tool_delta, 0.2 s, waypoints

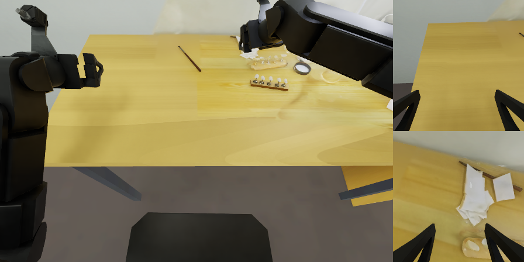R 169 320 494, -17 78 61, 96 -1 27, 64. L -281 290 346, 1 58 82, 100 0 -2, 99. Base. Camera 386, 1 86 51, 100 -1 0

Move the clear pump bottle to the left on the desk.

R495548484496513507514 L501499500500500501500 B500500500
